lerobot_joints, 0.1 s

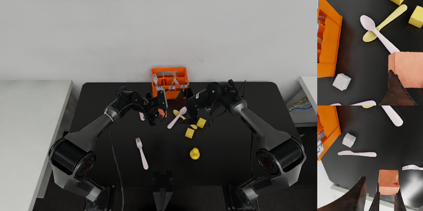R joints 29 92 -81 23 61 100, 307 -49 204, 17 50 -85, -96 -11 -25, 100. L joints -29 91 -71 -26 47 67, 319 43 168, 23 -48 -85, -97 -12 -20, 29. Camera -97 46 880, 54 0 -84, -1 -100 0
{"right_j1.pos": 28.8, "right_j2.pos": 92.4, "right_j3.pos": -80.5, "right_j4.pos": 23.4, "right_j5.pos": 61.0, "right_j6.pos": 100.5, "right_grip.pos": 100, "left_j1.pos": -29.2, "left_j2.pos": 91.1, "left_j3.pos": -71.5, "left_j4.pos": -25.6, "left_j5.pos": 46.8, "left_j6.pos": 67.4, "left_grip.pos": 29}

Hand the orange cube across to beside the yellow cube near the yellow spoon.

{"right_j1.pos": 29.5, "right_j2.pos": 94.6, "right_j3.pos": -83.0, "right_j4.pos": 24.8, "right_j5.pos": 62.5, "right_j6.pos": 102.3, "right_grip.pos": 100, "left_j1.pos": -30.9, "left_j2.pos": 92.2, "left_j3.pos": -73.1, "left_j4.pos": -25.0, "left_j5.pos": 48.0, "left_j6.pos": 67.0, "left_grip.pos": 0}
